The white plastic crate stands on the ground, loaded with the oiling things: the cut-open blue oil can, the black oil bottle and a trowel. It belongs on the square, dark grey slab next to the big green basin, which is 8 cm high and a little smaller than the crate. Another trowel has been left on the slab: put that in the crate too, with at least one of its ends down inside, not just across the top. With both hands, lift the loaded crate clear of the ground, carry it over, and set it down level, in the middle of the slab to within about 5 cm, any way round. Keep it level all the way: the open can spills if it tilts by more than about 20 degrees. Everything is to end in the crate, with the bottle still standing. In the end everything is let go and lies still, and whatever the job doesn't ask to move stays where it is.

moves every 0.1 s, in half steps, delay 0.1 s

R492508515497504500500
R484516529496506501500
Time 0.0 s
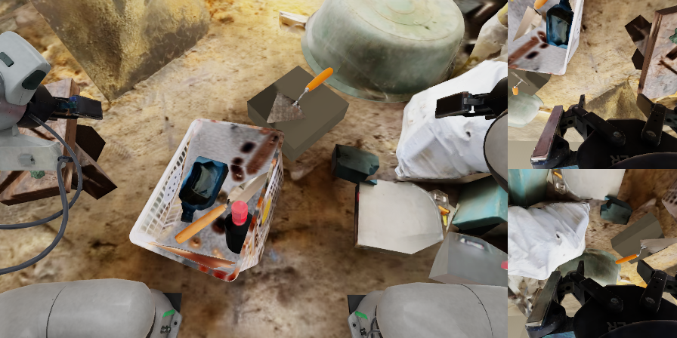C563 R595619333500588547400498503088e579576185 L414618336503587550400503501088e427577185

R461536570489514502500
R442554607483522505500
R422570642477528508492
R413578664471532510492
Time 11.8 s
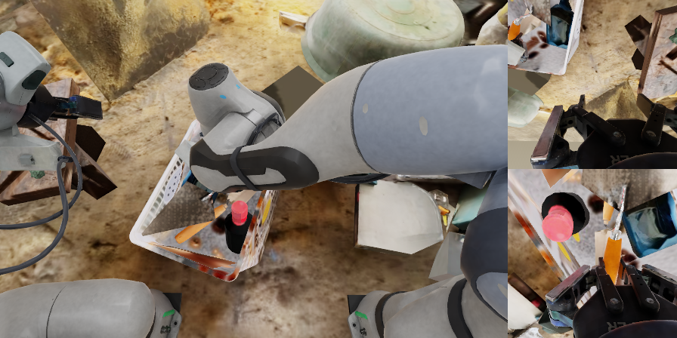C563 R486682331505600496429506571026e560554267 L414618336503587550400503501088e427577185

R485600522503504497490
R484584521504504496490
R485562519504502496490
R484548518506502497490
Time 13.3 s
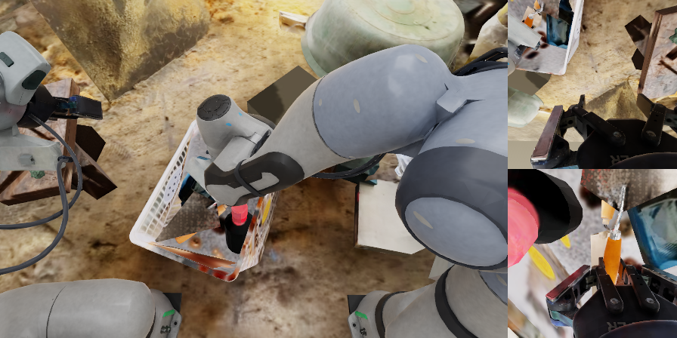C563 R485700333506600497430506571026e554561279 L414618336503587550400503501088e427577185

R491508508
R494506505
R496506504
R496504504
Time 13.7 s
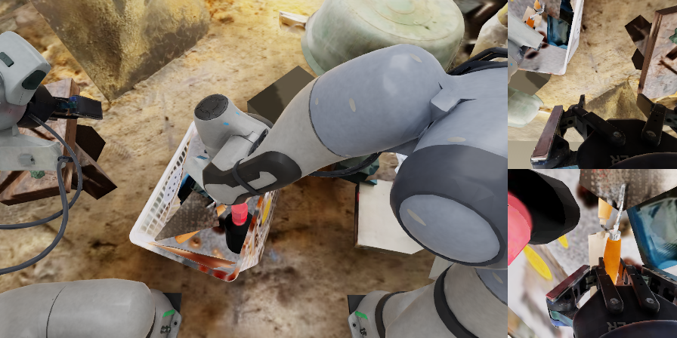C563 R485701334507600497430507571026e554561279 L414618336503587550400503501088e427577185

R496504504
R496504504
R496504504
R496504504
R497504503
R497504503
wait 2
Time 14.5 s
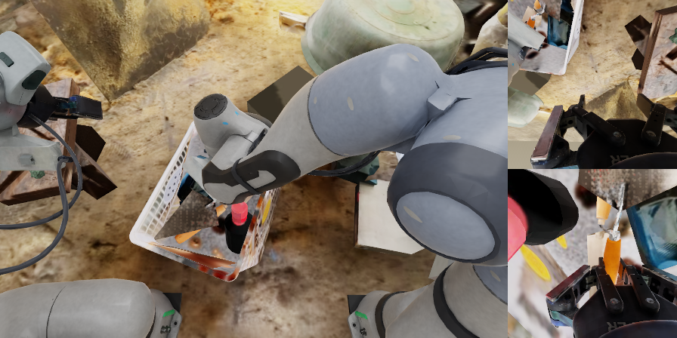C563 R484701334507600497431507572026e553562280 L414618336503587550400503501088e427577185

hold
R499502499500500500522
R499504499500500500522
R499504499500500500522
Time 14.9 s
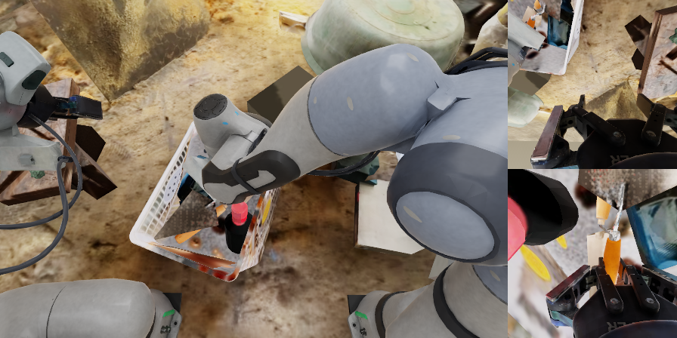C563 R484701334507600497431507572030e553562280 L414618336503587550400503501088e427577185

R501504499500500500513
R504486496 L504510499496504501500
R509466495 L509522495489506502500
R510420493 L520554486473516506489
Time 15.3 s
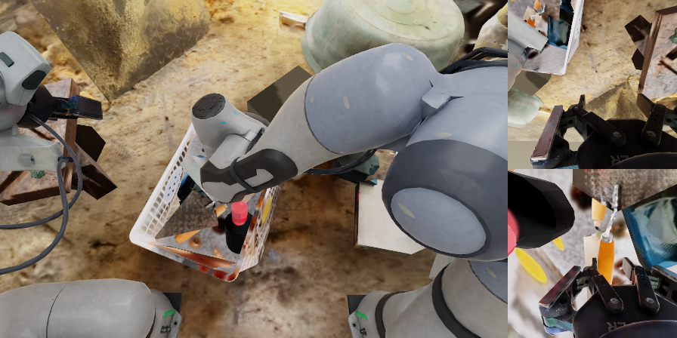C563 R482701335506600498432506573048e553562280 L414619336503587549400503501088e426576186

R514376489 L532580481460526510489
R516328485 L543604479447534514479
R518296478499494501500 L547616480441540517489
R548306455498474504500 L552628479437542518480
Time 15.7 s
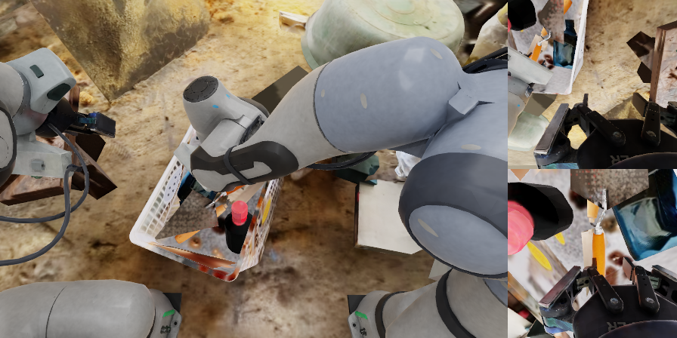C563 R481684338507600498433506574048e556558273 L419633331505595530401501514068e424571192

R578330434498458507500 L554634479436542519489
R609396417497442508500 L556634478444536517486
R632454406498434510500 L557634476454530516495
R631500409498440507500 L552614479467520512495
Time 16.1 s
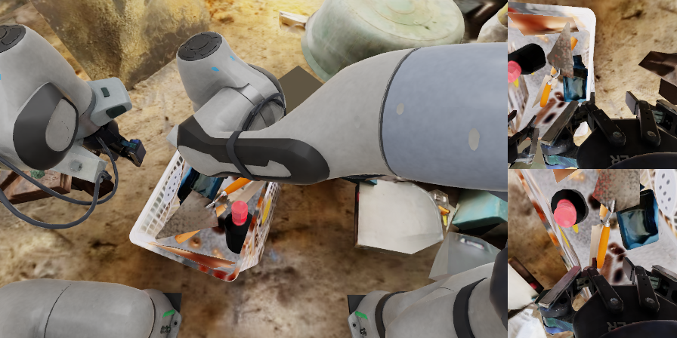C563 R488663331504600499418504557048e565551256 L429654326501600501405501531053e421560207

R621520419500446508500 L546598482483514508500
R592520438501460510500 L534570487493508504500
R568514450501470510500 L527550488
R545504463501480507500 L519526493
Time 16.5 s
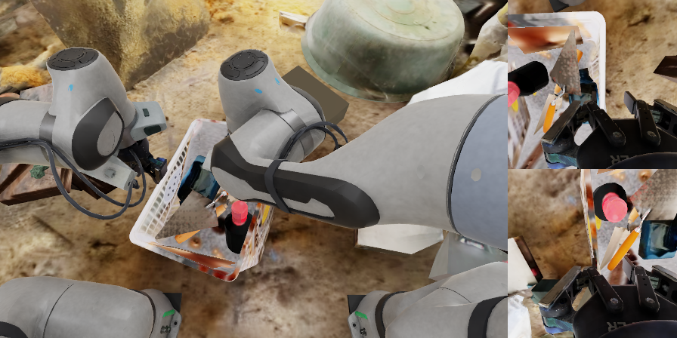C563 R501666324503600500407503538048e572550244 L434666323497600493407500538052e421555217

R529500470500486506500 L514512498
R519498474500490506500 L511504500
R516498476498492507505 L513502502
R518498478498494507500 L513502502
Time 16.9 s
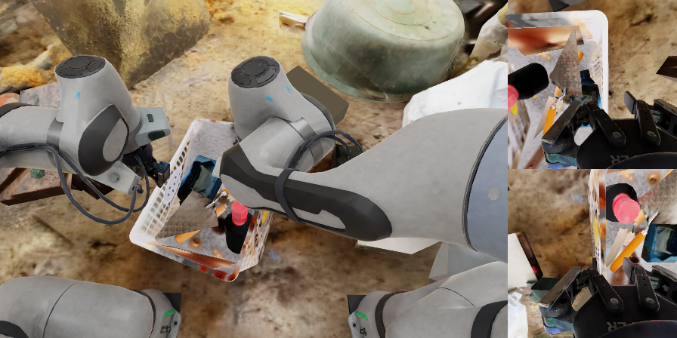C563 R503666323503600500406503535048e573549242 L434668323497600493408500538052e421555218

R518498478498494507500 L513502502
R518498478500494506500 L511502500
R518498478500494506500 L511502500
R518498478500494506500 L511502500
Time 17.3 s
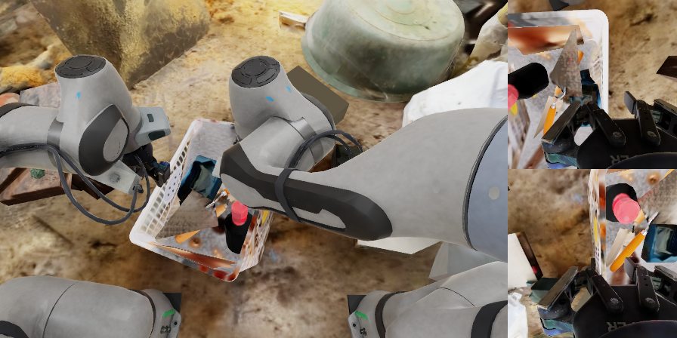C563 R503666323503600500406502535053e573549242 L434668323497600493407500538052e421555218

R518498478500494506500 L508502500
R518498478500494506500 L508502500
R518496481500494506500 L508502500
R516494485501496504500 L508502500
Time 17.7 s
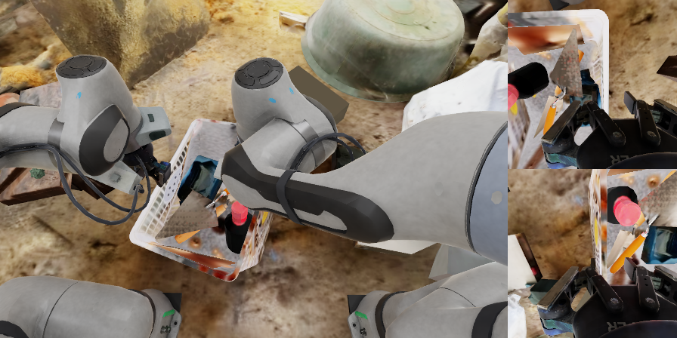C563 R503666321501600499406501534053e574549240 L434668323497600493407500538052e421555218

R512494492 L508502500
R507496496 L507502499
L507502499
L504502499
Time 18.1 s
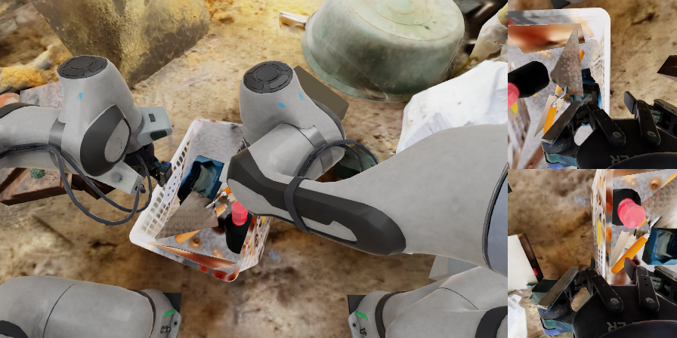C563 R505666320500600500406500534053e575550238 L435668323497600494407500537052e421555218

hold
hold
hold
R500512500 L500514500
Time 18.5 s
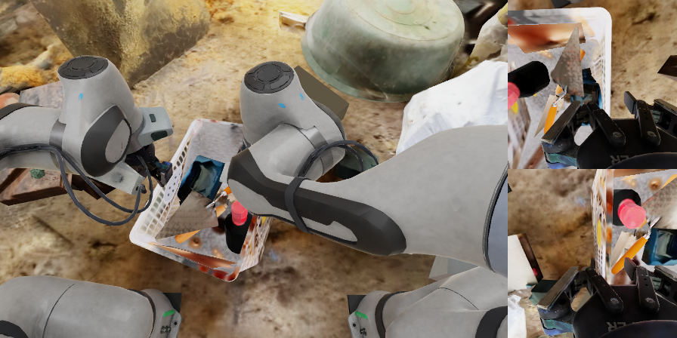C563 R505666320500600500406500533053e575550238 L435668323497600494407500537052e421555218

R500526500 L499528499
R499552501 L497554497
R496576501499498499500 L496576496499498501500
R493582501499498499494 L494580497497498500494
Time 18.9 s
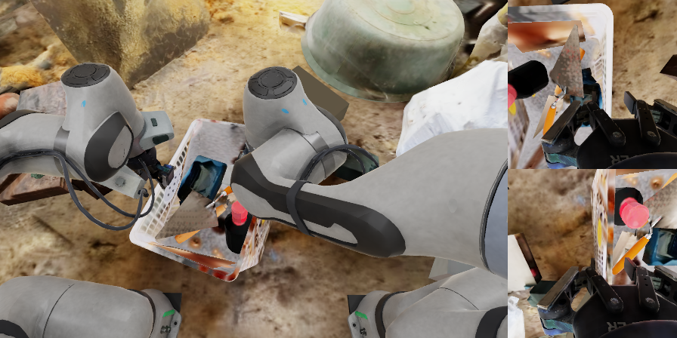C563 R506670320499600501406498533053e575550239 L436673323498600495407500537052e422554220

R489584502497496497494 L496576498496498501494
R487570504497496497490 L496558501496498501490
R489556505496498496495 L494542503496498501495
R490540507499498496460 L494526505497500500460
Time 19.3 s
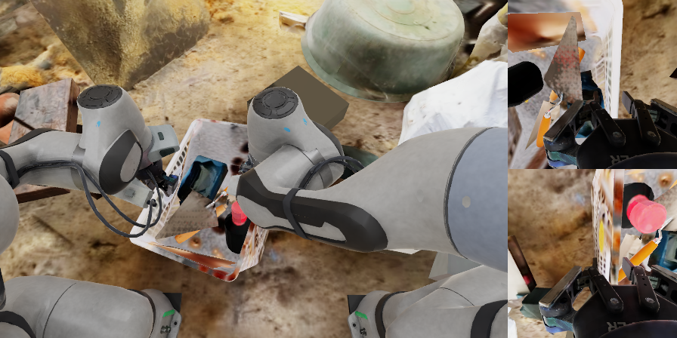C563 R505678319498600501406498533044e573549243 L436682322498600494407500536044e423552226

R491528508499498496460 L494516505499500501460
R494518508500498494460 L494508503499500501460
R496516507500498494476 L494504503500500500469
R504516502496500493488 L496502501500500500483
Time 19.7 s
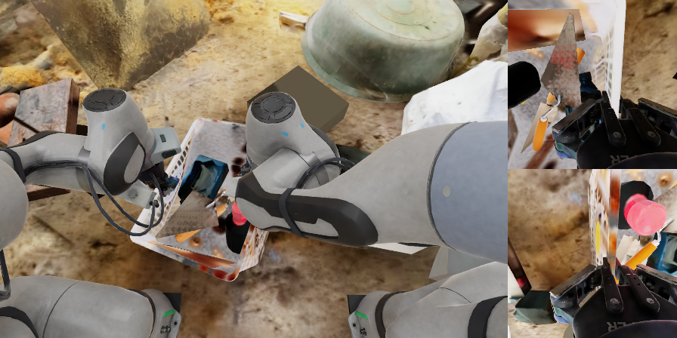C563 R504680320497600501405497532013e571550245 L435684322498600494407500536014e423551230

R504516502496500493488 L500502500499502501488
R504508502496500493488 L500492500499502501488
R504498502496500493490 L500484500500502500488
R504476502496500493490 L500462500
R504454502496500493490 L500440500
R504422502496500493490 L500408500
R501390507 L500376506
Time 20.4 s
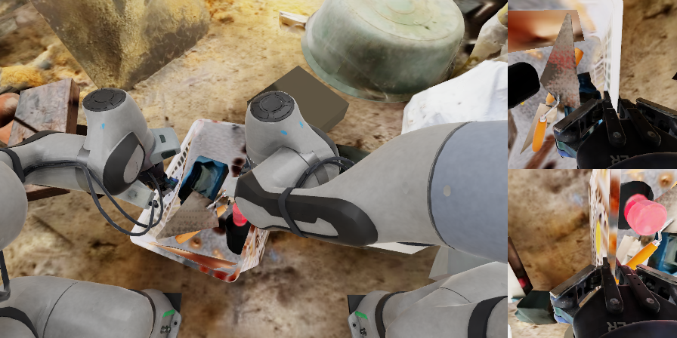C563 R504680319499600499405499532013e572550244 L435683321497600492407500536012e423552227

R504364516 L501352516
R505352520 L504340521
R519354535 L517344536
R531362548 L530352549
